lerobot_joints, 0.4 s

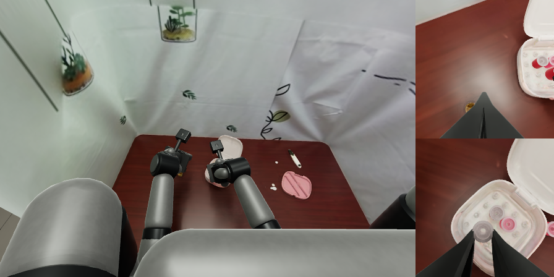R joints 18 -5 -27 -108 -11 62 5, 492 23 66, 55 18 -82, 31 -95 0, 19. L joints 21 4 -4 -126 -42 55 -53, 518 150 104, 57 -31 -76, -47 -88 1, 0. Torso joints 699. Base. Camera 64 58 697, 69 0 -72, 0 -100 0
{"right_j1.pos": 18.2, "right_j2.pos": -5.2, "right_j3.pos": -27.1, "right_j4.pos": -107.5, "right_j5.pos": -11.4, "right_j6.pos": 61.9, "right_j7.pos": 5.2, "right_grip.pos": 21, "left_j1.pos": 21.2, "left_j2.pos": 3.5, "left_j3.pos": -3.5, "left_j4.pos": -126.0, "left_j5.pos": -42.1, "left_j6.pos": 54.6, "left_j7.pos": -52.6, "left_grip.pos": 0, "t1.pos": 698.6, "forward.pos": 0.0, "left.pos": 0.0, "turn_left.pos": 0.0}

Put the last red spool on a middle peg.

{"right_j1.pos": 17.9, "right_j2.pos": -5.6, "right_j3.pos": -27.1, "right_j4.pos": -106.2, "right_j5.pos": -11.7, "right_j6.pos": 60.8, "right_j7.pos": 4.6, "right_grip.pos": 15, "left_j1.pos": 21.2, "left_j2.pos": 3.5, "left_j3.pos": -3.5, "left_j4.pos": -126.0, "left_j5.pos": -42.1, "left_j6.pos": 54.6, "left_j7.pos": -52.6, "left_grip.pos": 0, "t1.pos": 698.6, "forward.pos": 0.0, "left.pos": 0.0, "turn_left.pos": 0.0}
